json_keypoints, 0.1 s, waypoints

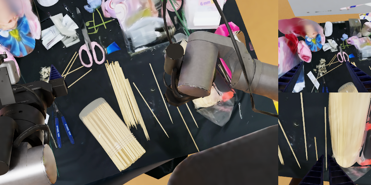R 290 -129 39, 0 1 -100, 7 -100 -1, 12. L 437 216 244, 80 -13 -58, -15 -99 3, 103. Camera 155 60 1009, 20 -7 -98, -35 -94 0
{"right": {"points": [290.4, -130.2, 158.6, 288.6, -113.2, 38.8, 291.0, -144.9, 38.5]}, "left": {"points": [340.7, 232.1, 313.8, 427.9, 154.9, 245.5, 445.8, 277.0, 242.0]}}

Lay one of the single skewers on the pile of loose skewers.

{"right": {"points": [292.5, -131.9, 151.4, 290.6, -115.3, 31.6, 292.9, -145.9, 31.2]}}
